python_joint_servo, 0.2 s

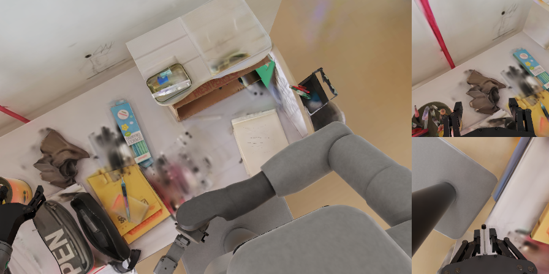R joints 40 -1 -98 -89 -25 56 65, 132 138 16, -10 14 -98, 79 61 0, 15. L joints 29 32 -46 -112 -13 38 -59, 360 444 221, 76 -28 -59, -36 -93 -1, 72. Camera 173 77 1058, 18 -7 -98, -37 -93 0
right.servo_j([0.706, -0.017, -1.711, -1.561, -0.432, 0.980, 1.139])
right.gripper.move(0.015)
left.servo_j([0.512, 0.557, -0.795, -1.948, -0.218, 0.669, -1.026])
left.gripper.move(0.072)

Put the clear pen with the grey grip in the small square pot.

right.servo_j([0.697, -0.019, -1.712, -1.544, -0.431, 0.966, 1.130])
right.gripper.move(0.014)
